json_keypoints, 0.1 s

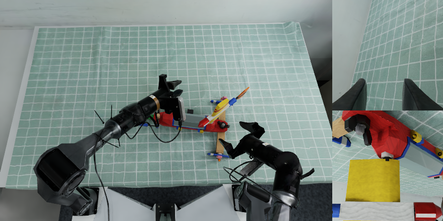R 204 -238 169, 60 41 -68, -60 80 -4, 93. L 377 -54 195, 63 -65 -43, -65 -14 -74, 29. Camera 6 0 928, 36 -1 -93, -2 -100 0
{"right": {"points": [131.8, -286.7, 251.0, 237.7, -282.8, 171.3, 170.7, -192.4, 166.4]}, "left": {"points": [301.2, 24.3, 245.8, 360.7, -57.1, 176.3, 393.0, -50.0, 213.1]}}

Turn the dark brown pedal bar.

{"right": {"points": [129.4, -288.3, 249.0, 233.4, -286.4, 166.5, 167.1, -194.2, 163.2]}, "left": {"points": [301.8, 49.1, 248.2, 365.7, -22.1, 171.8, 399.8, -9.0, 203.4]}}
